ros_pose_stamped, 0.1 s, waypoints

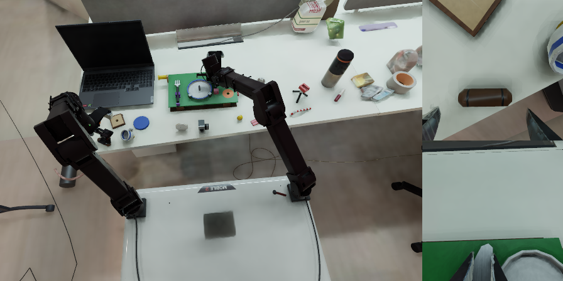R 600 -54 48, 77 -6 -63, -8 -100 -1, 17. L 297 461 46, 1 -3 -100, -52 -86 2, 87. Camera -198 31 886, 46 -3 -89, -10 -100 -2
right_pose: {position: {x: 0.5998, y: -0.0536, z: 0.0483}, orientation: {x: 0.903, y: -0.038, z: 0.428, w: 0.014}}
right_gripper: {position: 0.0173}
left_pose: {position: {x: 0.2970, y: 0.4609, z: 0.0455}, orientation: {x: 0.963, y: -0.267, z: 0.010, w: 0.015}}
left_gripper: {position: 0.0873}

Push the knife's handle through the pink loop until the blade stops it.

right_pose: {position: {x: 0.6008, y: -0.0547, z: 0.0514}, orientation: {x: 0.900, y: -0.042, z: 0.433, w: 0.016}}
right_gripper: {position: 0.0000}
left_pose: {position: {x: 0.2978, y: 0.4597, z: 0.0462}, orientation: {x: 0.964, y: -0.265, z: 0.009, w: 0.015}}
left_gripper: {position: 0.0883}
